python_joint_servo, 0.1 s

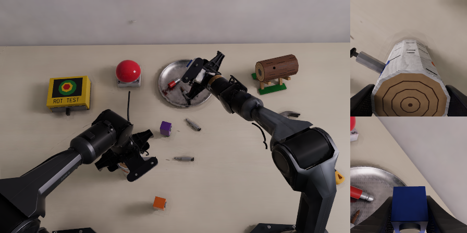R joints 16 120 -76 -14 -10 -24, 525 -65 135, 78 39 -48, 61 -60 52, 28. L joints -37 95 -61 -1 62 111, 233 131 115, 1 0 -100, -55 83 0, 70. Camera 1 1 876, 43 0 -90, -2 -100 0
right.servo_j([0.275, 2.094, -1.325, -0.247, -0.170, -0.412])
right.gripper.move(0.028)
left.servo_j([-0.639, 1.665, -1.066, -0.023, 1.076, 1.944])
left.gripper.move(0.070)

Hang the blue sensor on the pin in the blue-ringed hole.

right.servo_j([0.265, 2.038, -1.250, -0.544, -0.322, -0.145])
right.gripper.move(0.017)
left.servo_j([-0.645, 1.670, -1.073, -0.031, 1.074, 1.948])
left.gripper.move(0.050)
